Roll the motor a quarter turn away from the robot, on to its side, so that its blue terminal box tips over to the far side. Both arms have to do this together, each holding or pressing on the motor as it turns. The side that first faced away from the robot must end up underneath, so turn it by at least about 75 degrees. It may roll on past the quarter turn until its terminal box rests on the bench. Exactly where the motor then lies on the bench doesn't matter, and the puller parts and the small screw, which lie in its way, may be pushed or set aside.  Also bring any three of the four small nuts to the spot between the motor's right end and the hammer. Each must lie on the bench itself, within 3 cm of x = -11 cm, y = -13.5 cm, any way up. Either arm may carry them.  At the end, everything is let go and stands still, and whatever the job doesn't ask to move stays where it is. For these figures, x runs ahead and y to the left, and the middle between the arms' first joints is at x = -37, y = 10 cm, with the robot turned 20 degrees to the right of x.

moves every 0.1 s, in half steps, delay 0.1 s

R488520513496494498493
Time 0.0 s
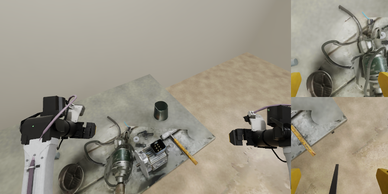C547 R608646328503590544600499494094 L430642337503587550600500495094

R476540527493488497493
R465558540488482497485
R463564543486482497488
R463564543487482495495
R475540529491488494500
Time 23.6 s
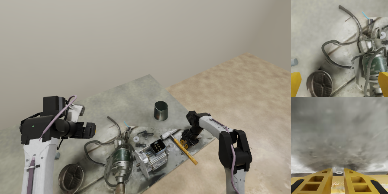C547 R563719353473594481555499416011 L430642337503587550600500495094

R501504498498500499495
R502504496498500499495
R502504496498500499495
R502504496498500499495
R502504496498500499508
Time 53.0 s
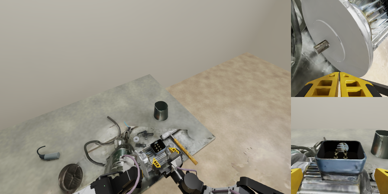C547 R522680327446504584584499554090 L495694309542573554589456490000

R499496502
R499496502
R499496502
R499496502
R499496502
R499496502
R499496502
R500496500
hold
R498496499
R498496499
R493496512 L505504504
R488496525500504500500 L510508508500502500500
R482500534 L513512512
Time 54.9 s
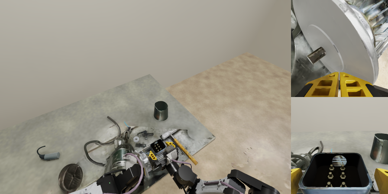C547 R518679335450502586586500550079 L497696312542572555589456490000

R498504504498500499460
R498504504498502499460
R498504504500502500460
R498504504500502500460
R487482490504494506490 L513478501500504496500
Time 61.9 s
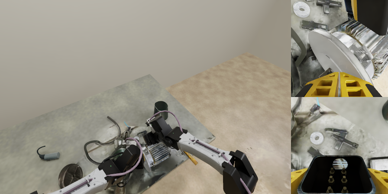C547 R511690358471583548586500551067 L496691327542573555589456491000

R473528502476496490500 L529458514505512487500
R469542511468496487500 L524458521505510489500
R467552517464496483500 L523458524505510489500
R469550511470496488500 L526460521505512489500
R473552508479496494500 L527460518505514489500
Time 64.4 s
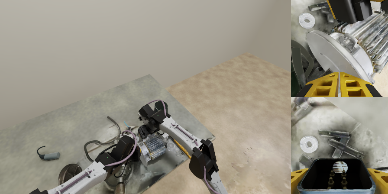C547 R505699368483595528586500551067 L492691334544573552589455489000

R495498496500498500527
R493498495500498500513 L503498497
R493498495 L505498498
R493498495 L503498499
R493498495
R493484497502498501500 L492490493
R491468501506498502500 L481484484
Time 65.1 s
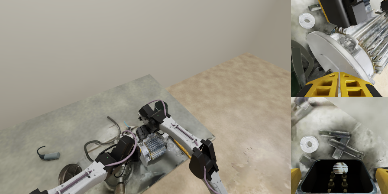C547 R505699368483594528586501551093 L492691334544573552589455488000

R491448501509496504500 L467466476
R494436498510496502500 L459448473
R500420494512496503500 L464434477
R500408496515498506500 L471424482506502496500
R503412493513498505500 L483418493507502494500
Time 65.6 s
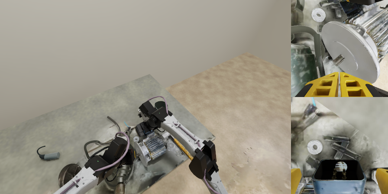C547 R504691369480593531585501552093 L484687328542576550590457491000

R503408493515500506500 L493412501510502491500
R502420494513500505500 L500430504509502493500
R503438493512500503500 L503450503509502493500
R503456493510500502500 L505462504507502494500
R503464493506500500500 L503466503507502494500
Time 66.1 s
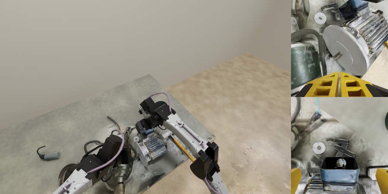C547 R504683369477591534585501552093 L482680327543575550589456490000

R504470491507500499500 L503466503507500494500
R504472491 L503466503506500496500
R503472493 L503468503506500496500
R503472493 L504468506506500496500
R503472493 L504466506507500494500
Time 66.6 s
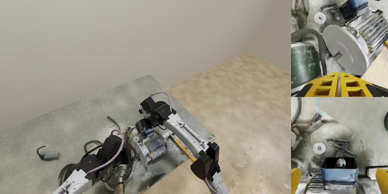C547 R504683369477591535585501552093 L482679327543575550589456489000

R503472493 L504466506507500494500
R503472493 L504466506507500494500
R503472493 L504468506506500496500
R503472493 L504466506506500496500
R503474493 L503472503506500496500
R503472493 L501476503
R503472493 L501478503
R503472493 L501478503
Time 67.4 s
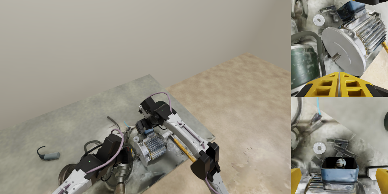C547 R504683369477591535585501552093 L482678327543574551589456489000

R503472493 L501480503
R503472493 L501480503
R503472493 L501480503
R503472493 L501480503
R501476492 L501480503
R501484492 L501480503
R501494492 L502486501
R501500492 L502494501
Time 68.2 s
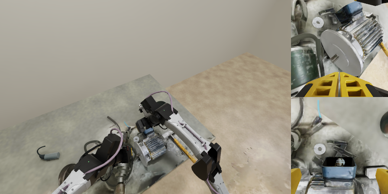C547 R505679369477590538585500552093 L482676328544573552588455488000

R501500492
R500498494
R499496493
R499496493
R499496493
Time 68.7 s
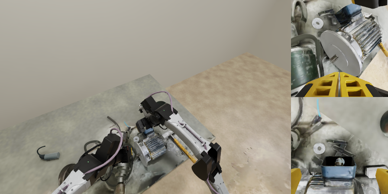C547 R505680369477590537585500552093 L482675328544573552588455488000

R499496493
R499496493
R500496494
R500496494
R499496493
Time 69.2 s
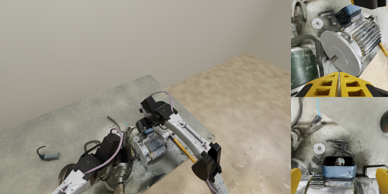C547 R505680369477590537585500552093 L482675328544573552588455488000

R499496493
R499496493
R500496496
R500496494
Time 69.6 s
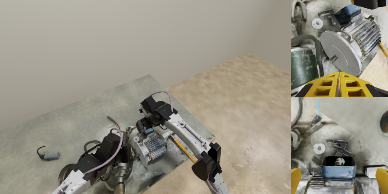C547 R505680369477590537585500552093 L482675328544573552588455488000

done
